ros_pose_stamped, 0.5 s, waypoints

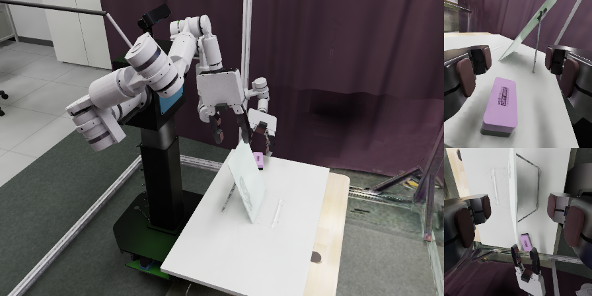R 398 -110 315, 24 -1 -97, -97 4 -24, 101. L 436 162 103, 22 -97 -10, -92 -24 30, 101. Camera 787 -1302 1131, -28 78 -56, 94 34 0
right_pose: {position: {x: 0.3978, y: -0.1096, z: 0.3145}, orientation: {x: -0.688, y: 0.716, z: -0.085, w: 0.083}}
right_gripper: {position: 0.1010}
left_pose: {position: {x: 0.4364, y: 0.1624, z: 0.1028}, orientation: {x: 0.642, y: -0.371, z: 0.455, w: 0.494}}
left_gripper: {position: 0.1014}

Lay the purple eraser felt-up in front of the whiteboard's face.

right_pose: {position: {x: 0.3978, y: -0.1095, z: 0.3146}, orientation: {x: -0.688, y: 0.716, z: -0.085, w: 0.083}}
left_pose: {position: {x: 0.4359, y: 0.1845, z: 0.0776}, orientation: {x: 0.589, y: -0.453, z: 0.542, w: 0.393}}
left_gripper: {position: 0.1010}
